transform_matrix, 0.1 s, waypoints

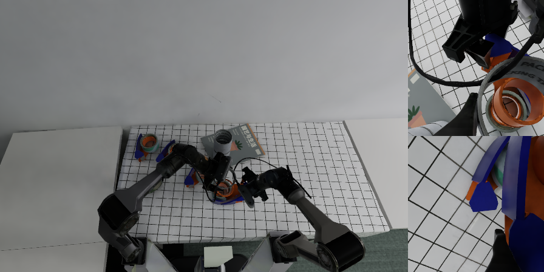R 216 -161 156, 20 29 -94, 78 53 33, 42. L 220 -64 249, -8 -64 -76, -87 41 -26, 83. Camera -95 20 1066, 52 -1 -85, -1 -100 0
right matrix: -0.595 0.780 0.196 0.216 0.795 0.533 0.290 -0.161 0.122 0.328 -0.937 0.156; gripper: 0.042
left matrix: -0.480 -0.874 -0.078 0.220 -0.645 0.411 -0.644 -0.064 0.595 -0.258 -0.761 0.249; gripper: 0.083

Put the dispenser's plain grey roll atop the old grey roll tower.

right matrix: -0.591 0.782 0.197 0.215 0.796 0.527 0.296 -0.161 0.128 0.332 -0.935 0.156; gripper: 0.000
left matrix: -0.087 -0.994 0.072 0.347 -0.711 0.011 -0.703 -0.061 0.697 -0.112 -0.708 0.276; gripper: 0.042
